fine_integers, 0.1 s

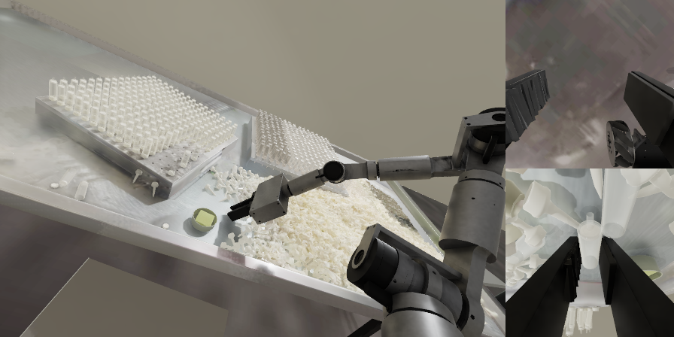R 620 -468 24, 43 34 -84, -60 80 1, 18. L 448 445 -427, 31 0 -95, -3 -100 -1, 72. Base. Head -46 41. Camera 322 -22 478, 50 -71 -49, -59 -70 41
61992,-46807,2430,-8147,24532,2599,1751,44794,44469,-42669,-30978,457,-4929,7195,0,0,0,-8004,7157

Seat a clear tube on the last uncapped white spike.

62639,-46397,5295,-8315,24405,2390,1109,44817,44448,-42662,-30978,457,-4929,7195,0,0,-17,-7991,7145
